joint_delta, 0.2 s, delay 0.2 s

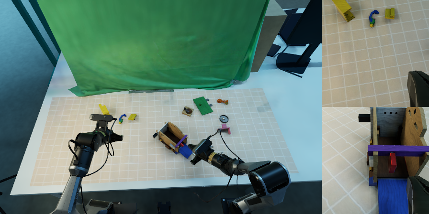R joints 21 90 -16 -32 -43 10, 278 -107 83, 62 62 -48, 72 -70 3, 0. L joints -12 61 -62 0 60 0, 276 258 252, 54 -7 -84, -14 -99 0, 0. Camera -112 33 1027, 56 0 -83, -2 -100 -2

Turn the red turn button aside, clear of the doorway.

R520539484536484476500
